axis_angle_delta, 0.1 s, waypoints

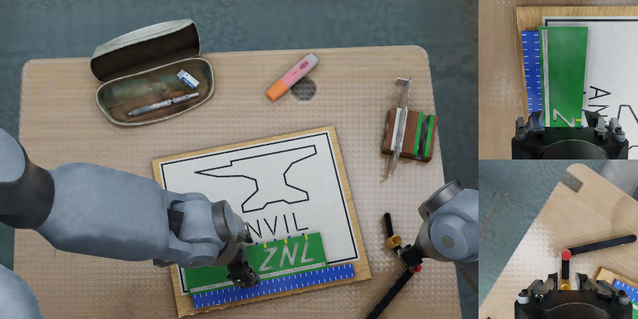R 304 -253 66, 5 4 -100, -54 84 1, 27. L 305 17 43, -1 -31 -95, 99 15 -5, 65. Camera 110 50 1324, 28 -1 -96, -4 -100 0

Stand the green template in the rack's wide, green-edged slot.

right position: 0.0 0.0 0.0; rotation: 0.05 0.68 -0.74 0.3; gripper: 2.8
left position: 0.3 -0.1 -0.9; rotation: -0.57 -0.65 0.51 1.0; gripper: 6.5
